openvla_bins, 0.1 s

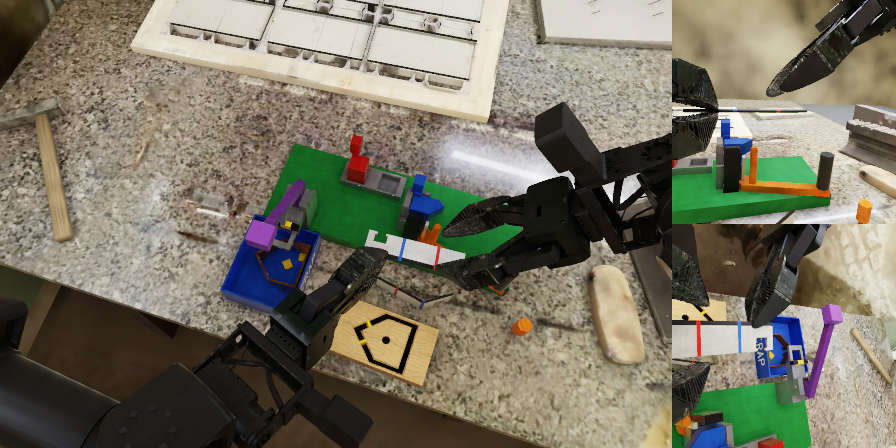R 132 35 636, -73 27 63, 28 -73 63, 53. L 53 40 651, 65 -56 51, -7 63 78, 4. Camera 796, 0 -43 -90

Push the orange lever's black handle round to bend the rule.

135 129 127 129 130 131 141 128 128 128 128 128 128 0
